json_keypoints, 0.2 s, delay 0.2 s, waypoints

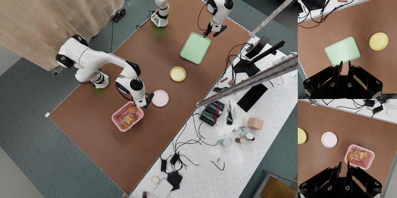R 532 -452 412, 3 -6 -100, 22 -97 7, 26. L 574 429 354, -6 6 -100, -19 -98 -5, 25. Camera 724 -554 1405, -14 16 -98, 75 66 0
{"right": {"points": [529.0, -444.8, 531.3, 527.0, -430.3, 410.0, 537.2, -474.6, 413.1]}, "left": {"points": [581.1, 421.8, 473.3, 569.7, 407.0, 352.6, 578.5, 451.5, 354.9]}}

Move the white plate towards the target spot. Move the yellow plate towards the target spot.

{"right": {"points": [511.0, -426.0, 493.8, 514.4, -418.1, 372.0, 530.5, -459.8, 378.1]}, "left": {"points": [555.5, 390.7, 441.2, 549.3, 382.2, 319.5, 564.0, 424.8, 324.2]}}
